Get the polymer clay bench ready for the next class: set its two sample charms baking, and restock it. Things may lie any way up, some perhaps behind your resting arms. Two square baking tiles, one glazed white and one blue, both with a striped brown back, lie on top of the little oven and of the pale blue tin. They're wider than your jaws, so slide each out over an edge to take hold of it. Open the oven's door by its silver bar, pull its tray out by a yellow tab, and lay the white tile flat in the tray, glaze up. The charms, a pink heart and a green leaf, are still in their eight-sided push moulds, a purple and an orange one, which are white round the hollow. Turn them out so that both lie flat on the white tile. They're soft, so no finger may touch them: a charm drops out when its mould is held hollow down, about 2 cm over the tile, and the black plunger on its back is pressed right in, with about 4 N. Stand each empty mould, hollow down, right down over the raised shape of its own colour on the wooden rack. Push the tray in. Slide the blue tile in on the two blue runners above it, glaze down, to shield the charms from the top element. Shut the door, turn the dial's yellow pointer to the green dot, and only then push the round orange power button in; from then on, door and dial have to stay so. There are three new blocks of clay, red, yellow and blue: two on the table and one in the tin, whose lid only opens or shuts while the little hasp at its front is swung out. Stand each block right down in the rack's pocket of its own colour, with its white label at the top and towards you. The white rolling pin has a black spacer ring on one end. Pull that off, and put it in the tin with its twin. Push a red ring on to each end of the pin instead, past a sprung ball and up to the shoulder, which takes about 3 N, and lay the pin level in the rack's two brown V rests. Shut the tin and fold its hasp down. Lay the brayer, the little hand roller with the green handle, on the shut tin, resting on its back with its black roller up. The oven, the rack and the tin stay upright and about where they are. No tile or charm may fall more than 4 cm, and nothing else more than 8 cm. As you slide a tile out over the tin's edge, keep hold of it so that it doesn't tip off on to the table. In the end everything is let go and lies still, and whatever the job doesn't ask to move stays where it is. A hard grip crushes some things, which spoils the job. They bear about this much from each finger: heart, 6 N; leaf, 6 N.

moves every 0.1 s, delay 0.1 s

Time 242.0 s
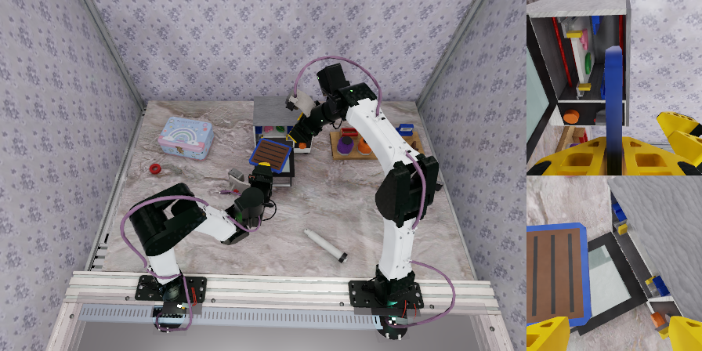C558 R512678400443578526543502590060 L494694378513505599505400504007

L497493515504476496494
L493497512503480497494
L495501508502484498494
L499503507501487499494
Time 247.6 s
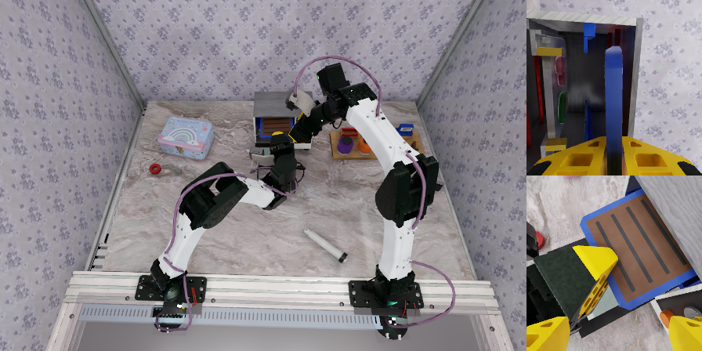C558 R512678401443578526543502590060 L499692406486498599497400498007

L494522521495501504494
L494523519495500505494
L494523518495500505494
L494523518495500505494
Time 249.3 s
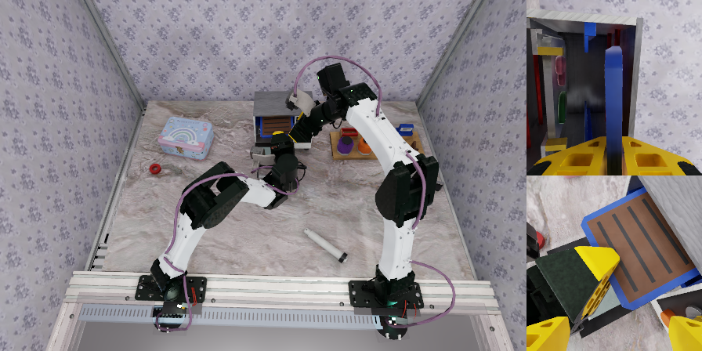C558 R512678401443578526543502590060 L499692406484498599498400498007

L498500506
L498500506
L497499504
L496499502501500498494
L497500501
L497500500
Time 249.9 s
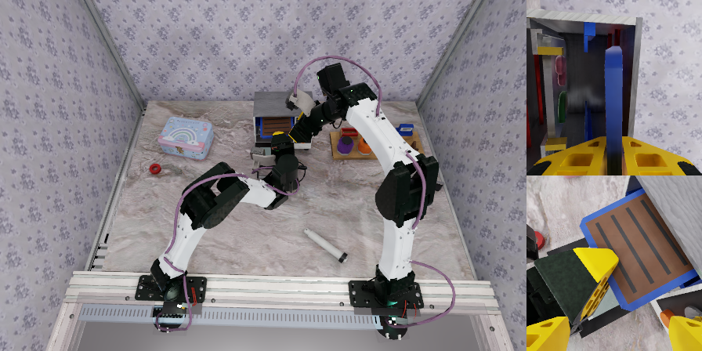C558 R512678401443578526543502590060 L499692405483499599498400498007

L497500500
L497499501502502498494
L496499502502502498494
L496498503502502499494
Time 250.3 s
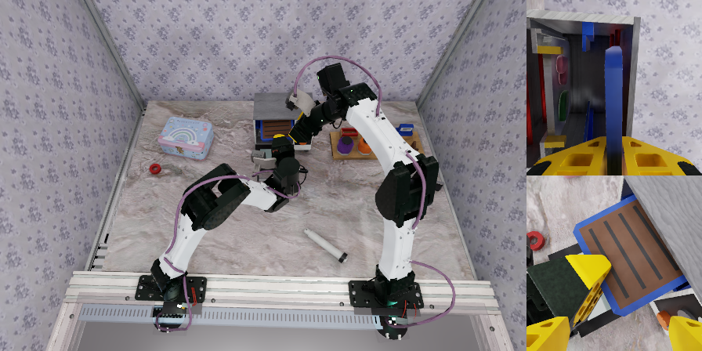C558 R512678401443578526543502590060 L499693403483499599498400498007

L496498503
L496497503
L495496504502501497494
L494496504502501497494
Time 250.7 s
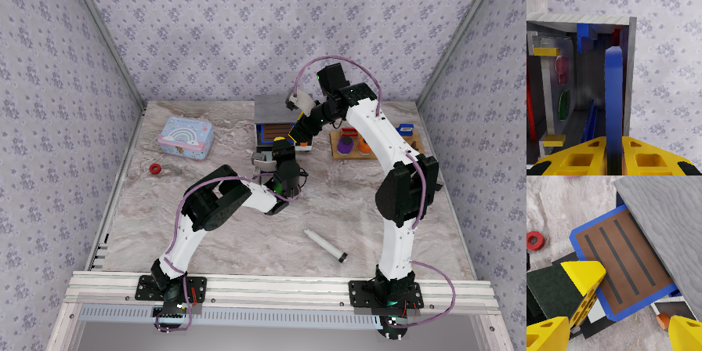C558 R512678401443578526543502590060 L500694401483499599499400499007

L494496503502501497494
L494496503502501497494
L494496503502501497494
L494497502502501497494
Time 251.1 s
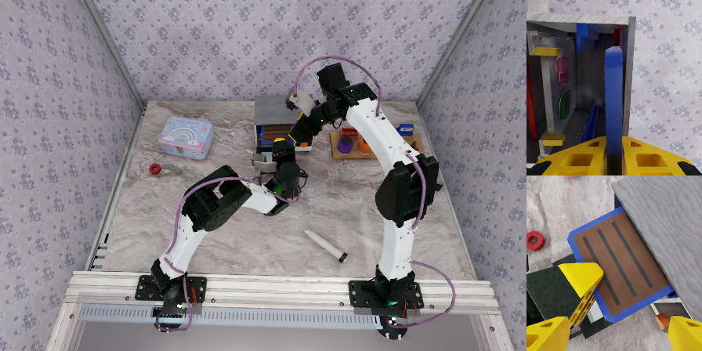C558 R512678401443578526543502590060 L500694401484499599499400499007

L494498501502501497494
L494499499502501497494
L495500499502502498494
L496502498
L497502498
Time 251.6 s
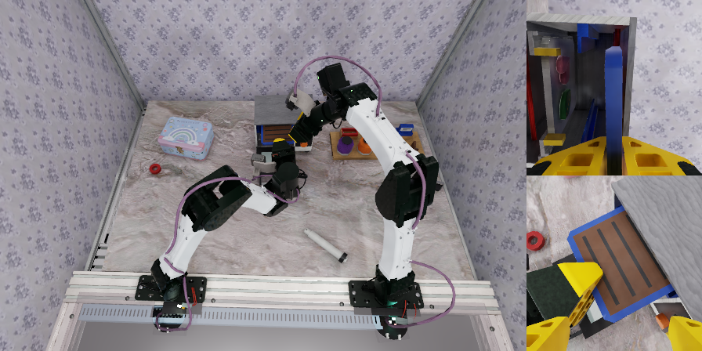C558 R512678401443578526543502590060 L500694401485498599498400498007

L497501498
L497501498
L497501498
L497501498
L497501498
L498501499
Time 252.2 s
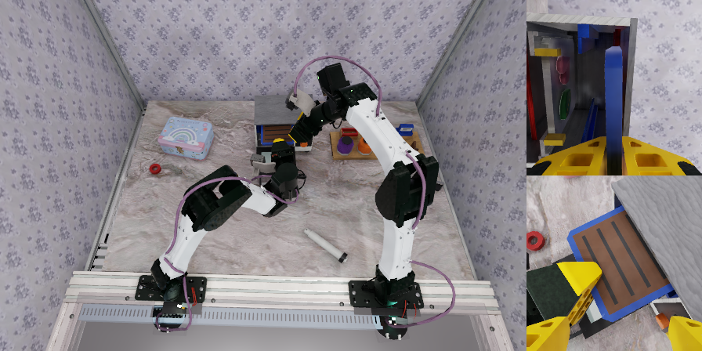C558 R512678401443578526543501590060 L499695400485498599498400498007

hold
hold
hold
L499501499499500500494
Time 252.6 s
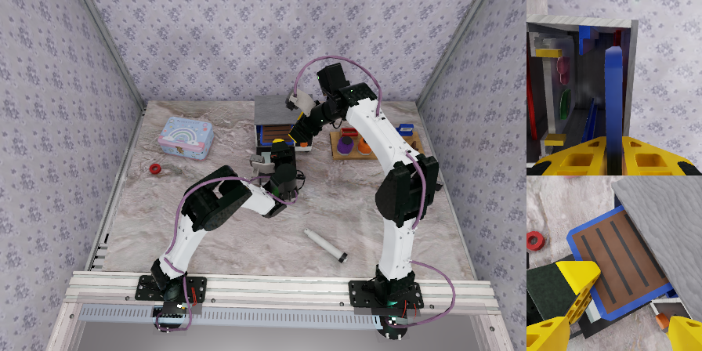C558 R512678401443578526543501590060 L499695400486498599497400497007

L498502498498499501494
L498504498
L499505498497499502494
L499505499497499502494
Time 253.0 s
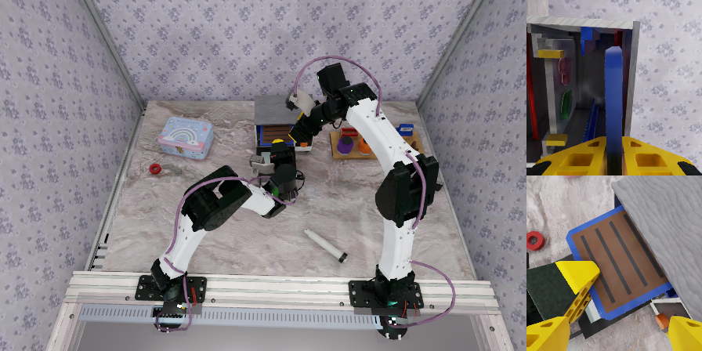C558 R512678401443578526543501590060 L499695400486498599497400497007

L498506499496499503494
L498507499496499503494
L498508499495498504494
L498508499495498505494
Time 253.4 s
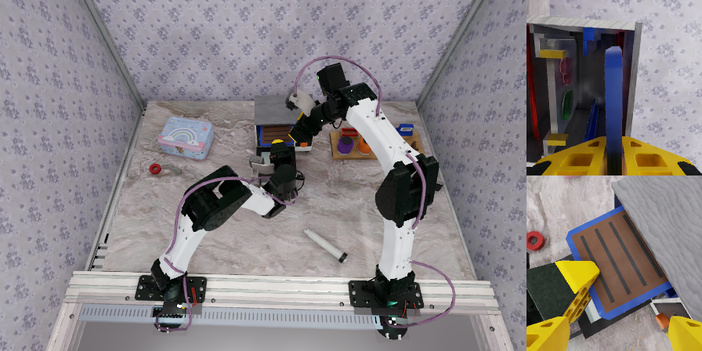C558 R512678401443578526543501590060 L499695400486498599496400497007

L498509499494498506494
L498509499494498506494
L498509499494498506494
L498509499494498506494
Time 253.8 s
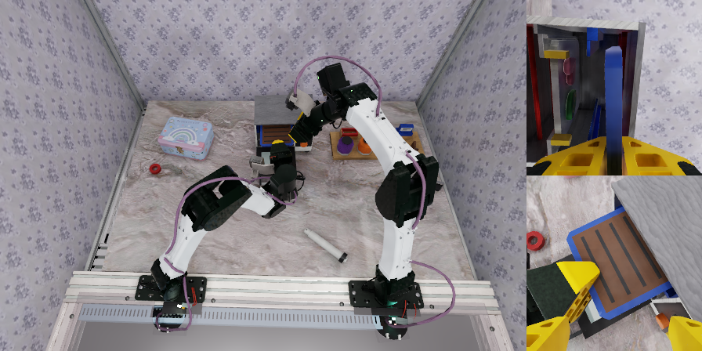C558 R512678401443578526543501590060 L499696400486499599497400499007

L497509499494498506494
L498508499494498506494
L498506499495498506494
L498505499495498505494
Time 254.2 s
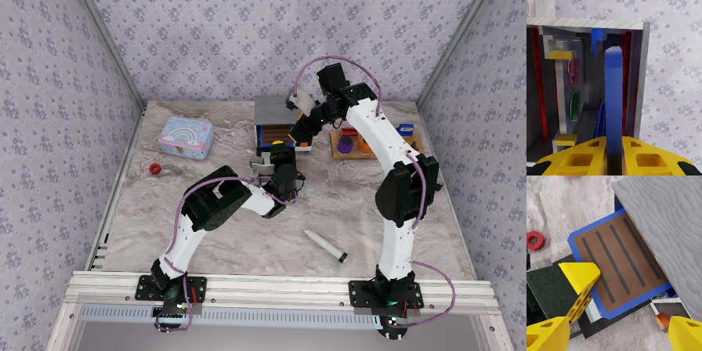C558 R512678401443578526543501590060 L499697400486500599499400500007

L498505499496498505494
L498505499496498505494
L498505499496498505494
L498505499496498505494
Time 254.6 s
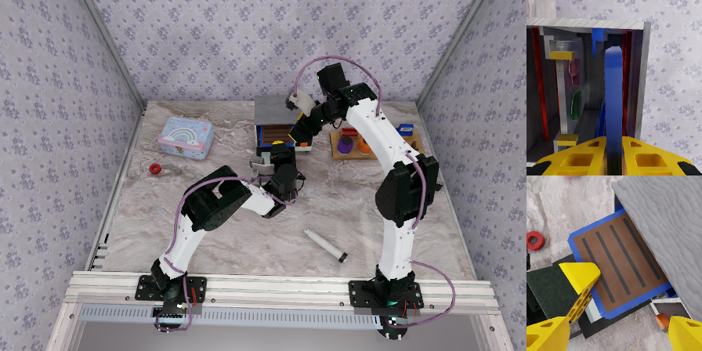C558 R512678401443578526543501590060 L499697400486501599499400501007

L498504499496498504494
L499503499497499504494
L499503499498499502494
L500503500
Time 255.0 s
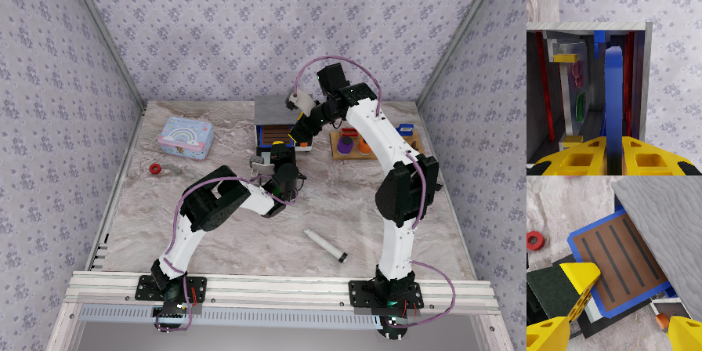C558 R512678401443578526543501590060 L499698400485503599503400503007

hold
hold
hold
hold
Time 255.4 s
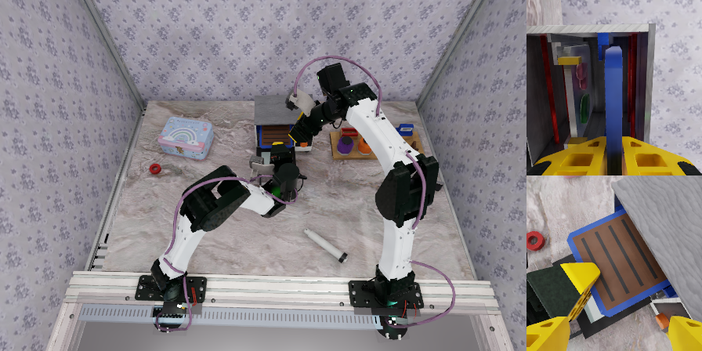C558 R512678401443578526543501590060 L498698400485503599503400504007

hold
L501500503500501500494
L502501507
L502501509
L502502511
L502502513
L502505513
L503507514
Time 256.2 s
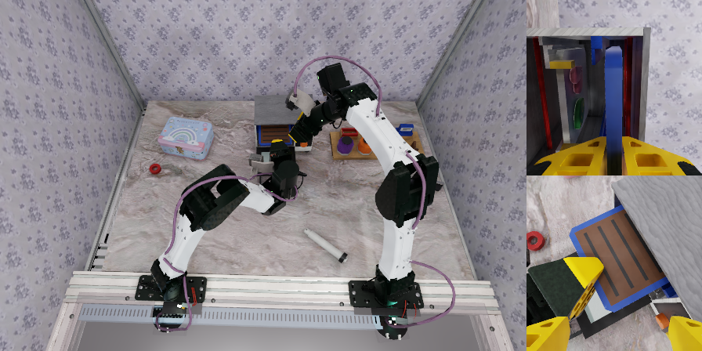C558 R512678401443578526543501590060 L497696402483502598502400503007

L504510514498503502494
L505512515498503503494
L506514516498503503494
L506514516498503502494
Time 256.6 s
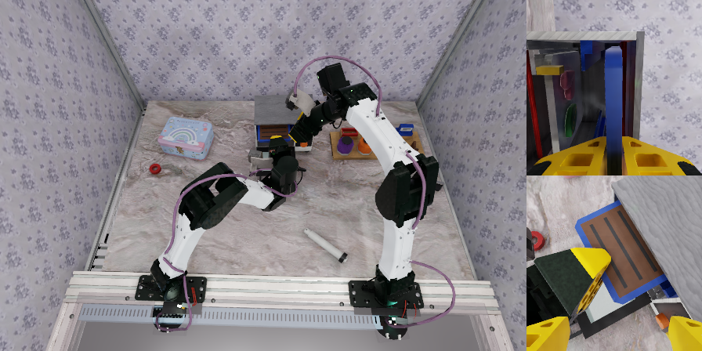C558 R512678401443578526543501590060 L497695405482503598502400503007

L506514516499503502494
L506514516499503502494
L506515516499503502494
L506515513499503502494
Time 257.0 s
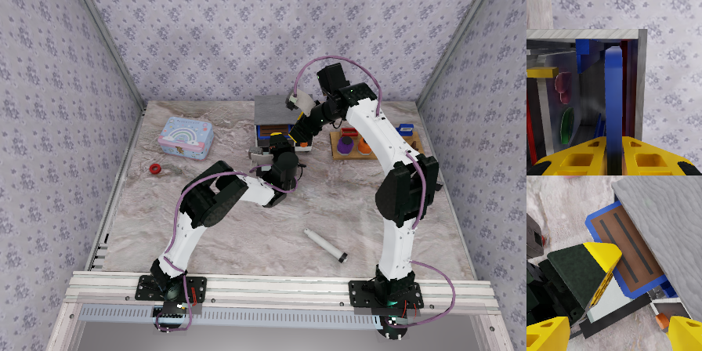C558 R512678401443578526543501590060 L497695408482503598502400503007

L505514512499503502494
L505514513498503502494
L504512514499502502494
L503510515500501501494
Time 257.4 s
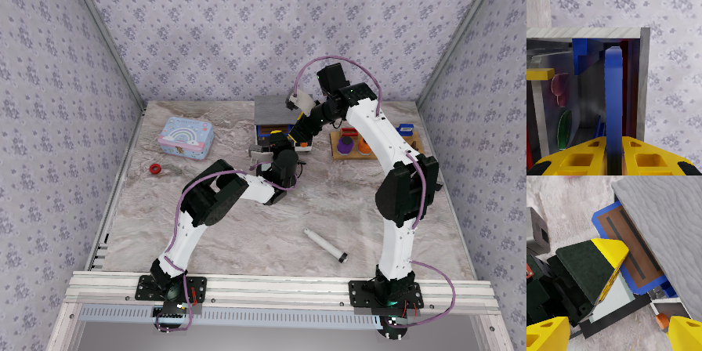C558 R512678401443578526543501590060 L497695410482503598502400503007

L503511512
L504511509
L504511507
L505511507
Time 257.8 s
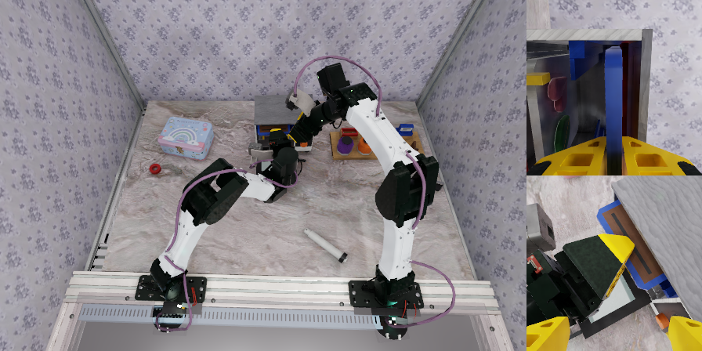C558 R512678401443578526543501590060 L497695411481503598502400503007

L505511507
L504510505
L502507503
L502501501
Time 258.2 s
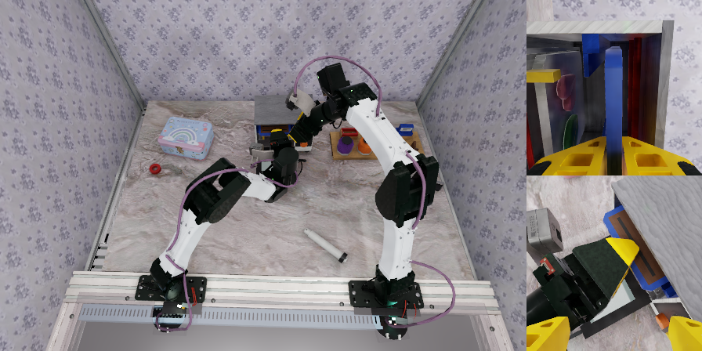C558 R512678401443578526543501590060 L498699413483503598503400504007

L501498500
L500497500
hold
hold
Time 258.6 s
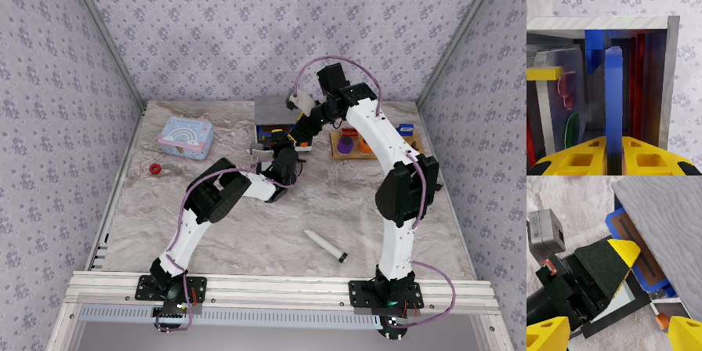C558 R512678401443578526543501590060 L498698413483503599503400503007

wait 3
L501501500
L502501500
L502501500
L502501500
L501501499
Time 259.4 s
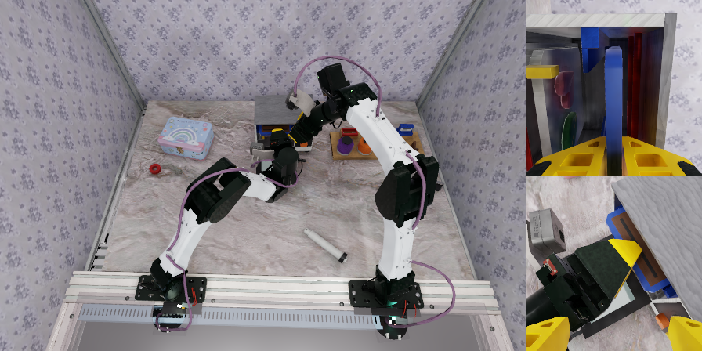C558 R512678401443578526543501590060 L498698413483502599502400503007

L501502499
L501502499
L501502499
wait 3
L500501500
L500503500
L501504500
L501506500
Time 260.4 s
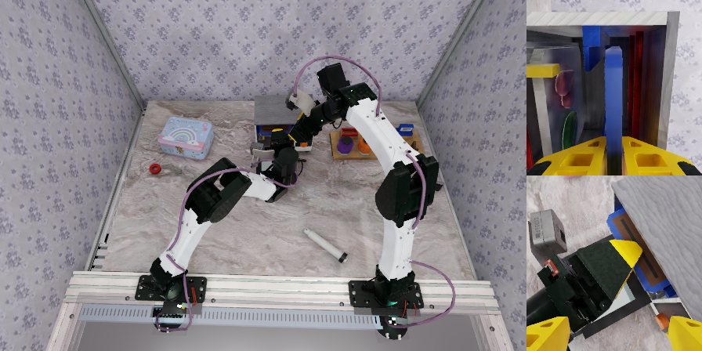C558 R512678401443578526543501590060 L498699413483502599503400503007

L501506500499500501494
L500506500
L500503500
L500502500
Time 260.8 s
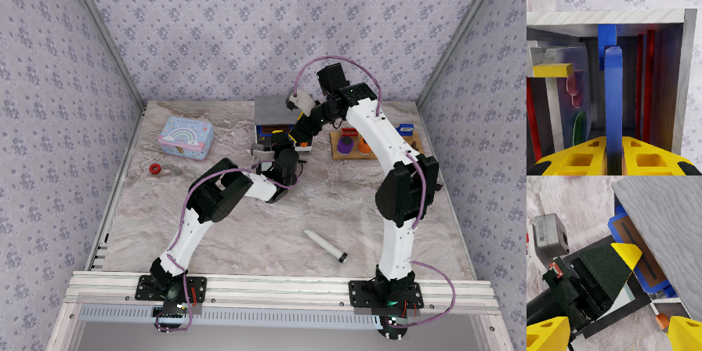C558 R512678401443578526543501590060 L498700414483503599504400504007

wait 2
L499501500499500500514
L499501500499500500506
L500501500499500500516
L500501499499500500509
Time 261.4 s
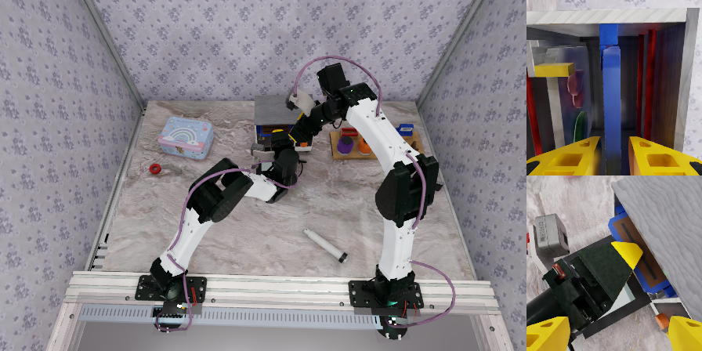C558 R512678401443578526543501590060 L498700414483503599503400504018

L500501499499500500519
L499502500499500501513
L499501500499500501520
L499501499499500501514
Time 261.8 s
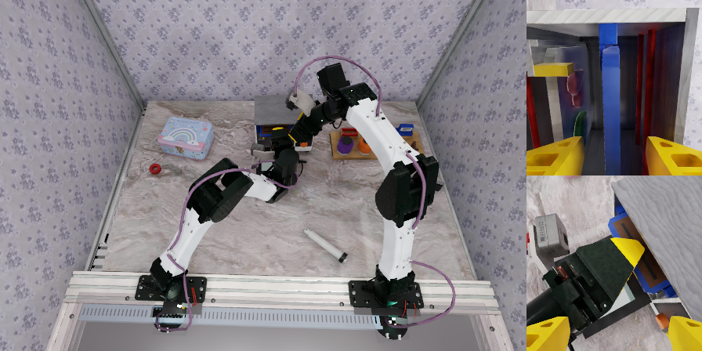C558 R512678401443578526543501590060 L498700414483503599503400504043

L500501499499501501507
hold
L501501491499502501500
L502501483498503502500
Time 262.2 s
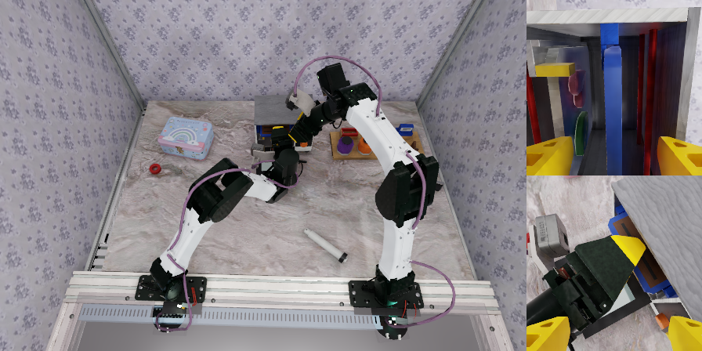C558 R512678401443578526543501590060 L498702413483504598505400505049

L501500484498503502500
L502493482499503501500
L503486483501503499500
L501486483501503499500
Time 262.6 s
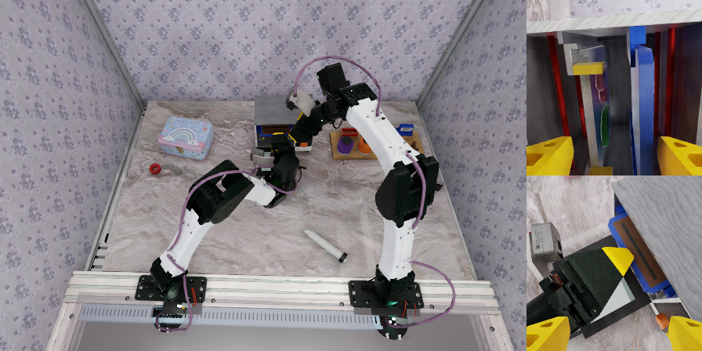C558 R512678401443578526543501590060 L498704409485507599508401508049

L501487487
L501488488501502499500
L501487488501502499500
L502487487501503499500
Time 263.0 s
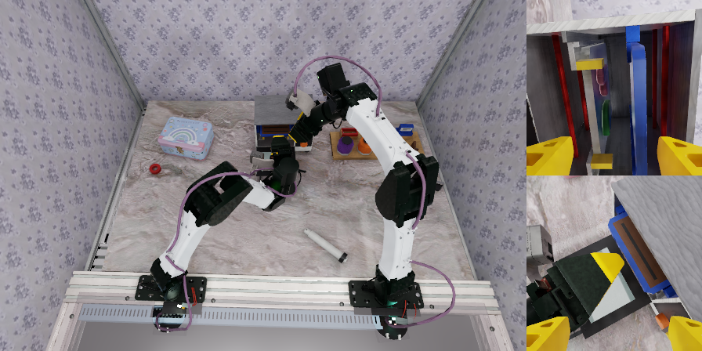C558 R512678401443578526543501590060 L498704406487508599510401509049

L502487486501503499500
L502488486501503499500
L501488489
L501488493
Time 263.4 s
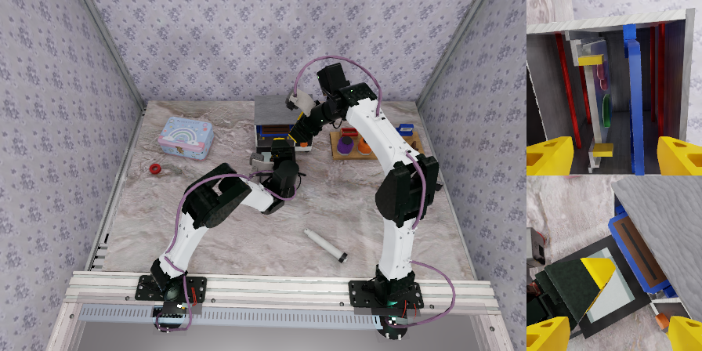C558 R512678401443578526543501590060 L499704403489508599511401509049

L500488495
L500488495
L500488495
L500488495
L501489497
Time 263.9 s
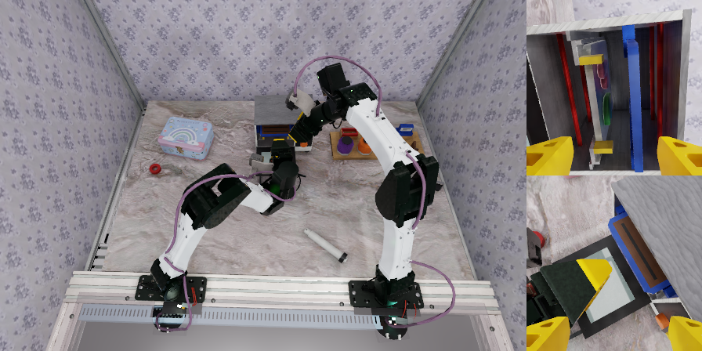C558 R512678401443578526543501590060 L498702402489508599510401509049

L501492498
L501497499
hold
hold
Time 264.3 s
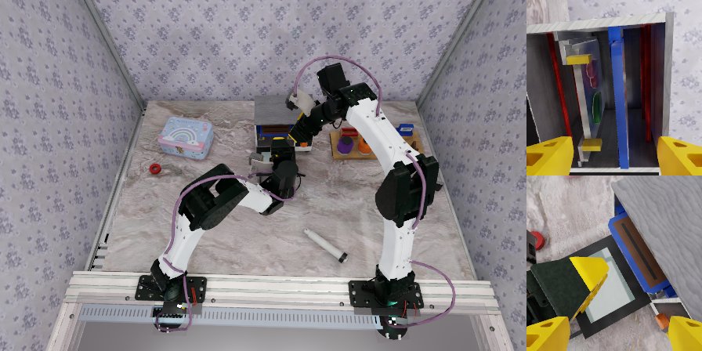C558 R512678401443578526543501590060 L499701402489507599510401508049

hold
R499504502500508498500 L487496499497502507500
R498507503501516497500 L474493499493504513500
R500509504501523497492 L464489499491507519500
R498506503503526498492 L461488502489508522500
R497499503505526500491 L461495503487508526500
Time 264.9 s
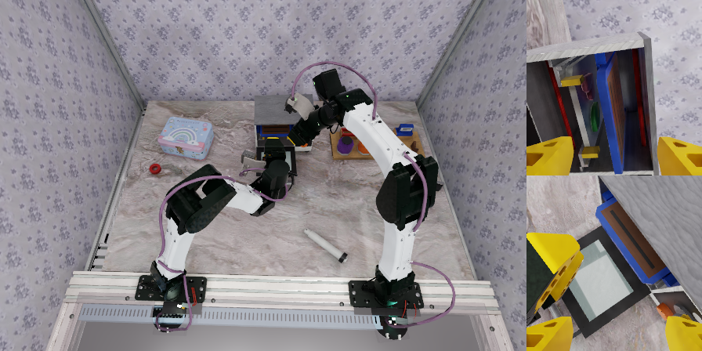C558 R512684400453581534559500581051 L487694400493511599522403512049

R498496504506526501495 L464503500485509528500
R500496503507524503494 L466507499483510529500
R500496502507524504500 L464507498483511529500
R501497501507523505494 L464506498483511529500
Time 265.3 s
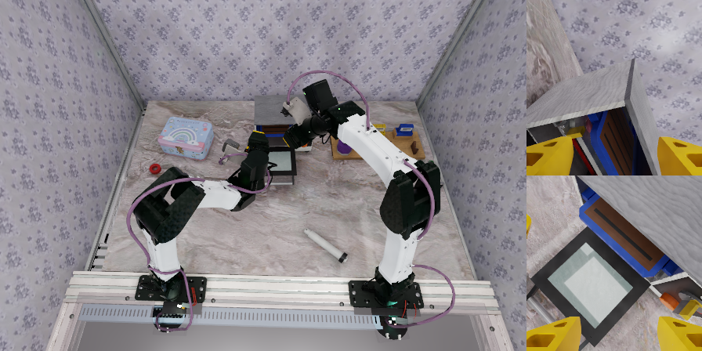C558 R511685399461580545574499567044 L475689400497520598544412519049

R500495502508522505495 L463507497483511529500
R500496503508521505493 L464509496482511529500
R500496505508521505500 L463510495482510529500
R499499506508523505494 L463510494481510529500
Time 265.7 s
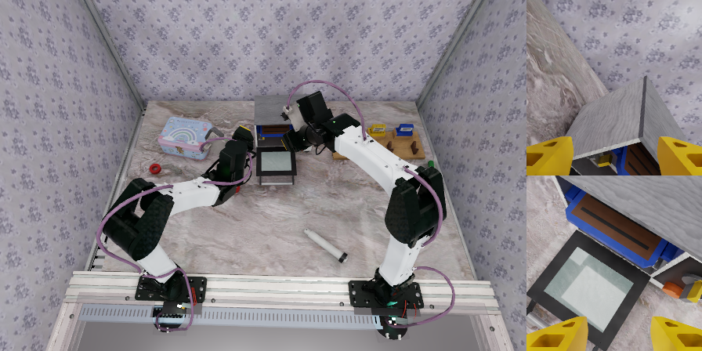C558 R511687398467578553584498555036 L464685400499528596562425523050

R497502507508525505500 L462510493481511529500
R493508510507527505494 L462509493481511528500
R489512514507528505500 L462505494482511527500
R486522518506527504493 L465501495483511526500
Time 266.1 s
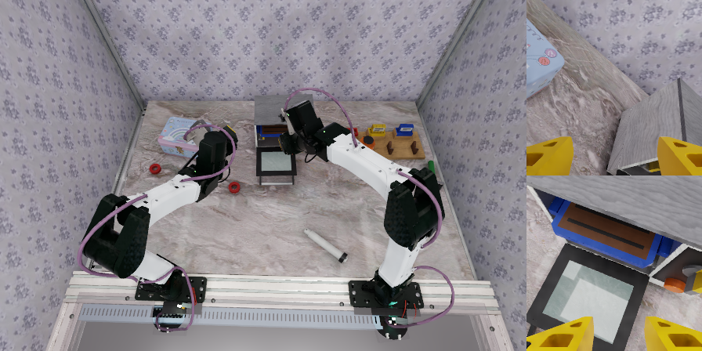C558 R508689399478573565594499533028 L449684398497543590582450527050

R485531520504525502495 L470497497485511524500
R487528519504521501500 L478495498488510520500
R489518516505516501500 L482496498491508516500
R490509513505511501500 L485496499492506512500
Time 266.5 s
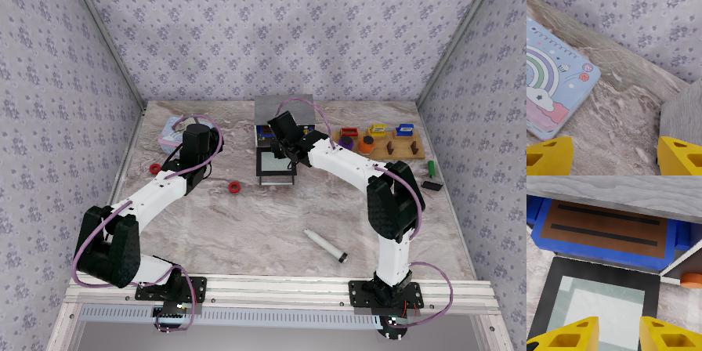C558 R504698401489573567598499518024 L442684397495551586592469524050

R490508511504508501500 L486493501494504509500
R490511509503507500500 L487490503496503507500
R491513507503506499500 L489489503498502506500
R491513506502505499500 L489489502498502505500
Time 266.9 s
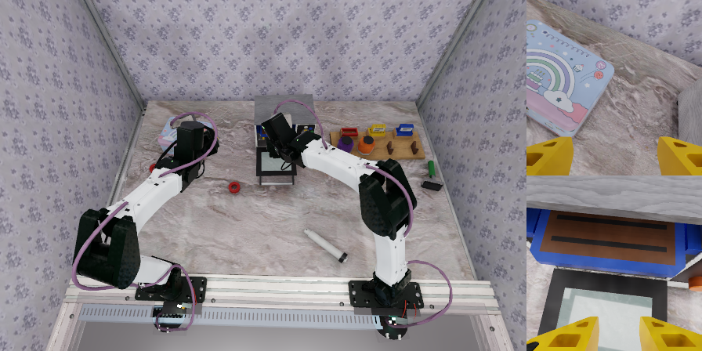C558 R502699403491573568599499514024 L439683397494554584594476522050

R492512506502504499500 L490489503498502505500
R492511506502504499500 L489487504499501504500
R493511506502504498500 L490487504499501504500
R494510505502504498500 L492489504
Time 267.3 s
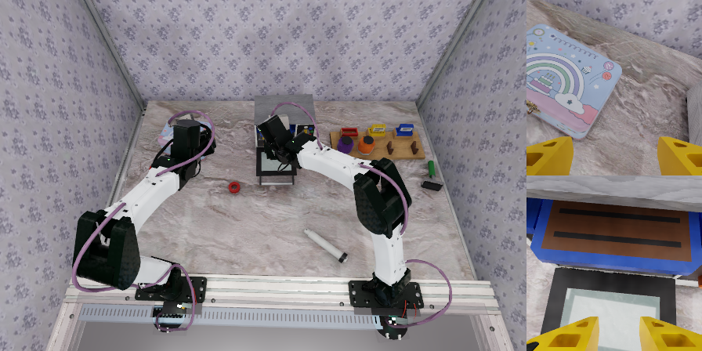C558 R500701403492573568599499513024 L437683397493556583596480522050

R496509505502503498500 L494489504
R497507504502503499500 L496490504
R498507505502503499500 L496489504
R498507505502503499500 L496489504
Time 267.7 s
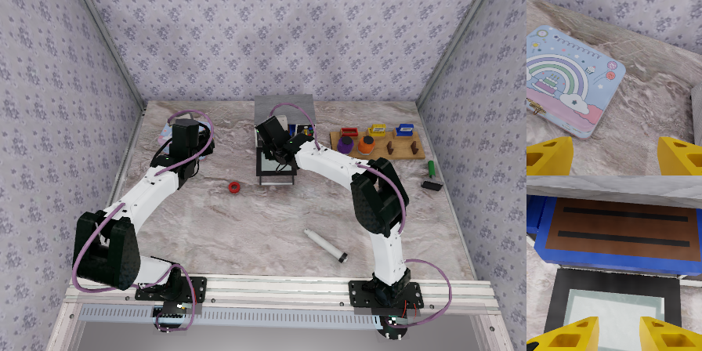C558 R500702403492573568599499513024 L436683397493557582596482521050

R498507505502503498500 L496489505
R498506504502502499500 L496491504
R498503502 L497496502
hold
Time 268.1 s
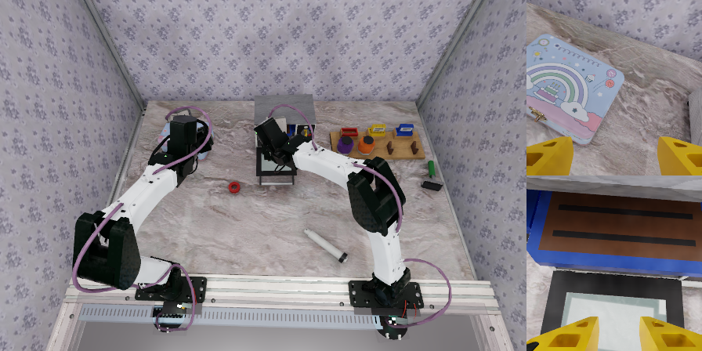C558 R499704404494572569599498511024 L435680398492555583596481521050

hold
hold
hold
R501502499
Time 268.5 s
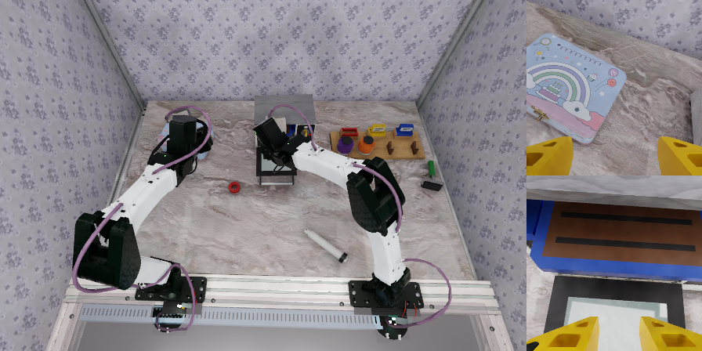C558 R499704404494571570599498510024 L435680398492556583596482521050

R501502499
R501502499
R501502499
R501502499
R501502499
R501503505499501499500
R502504512500502500500
R501504517
R501501520501503501500
R501495522502503502500
R502493523503504502500
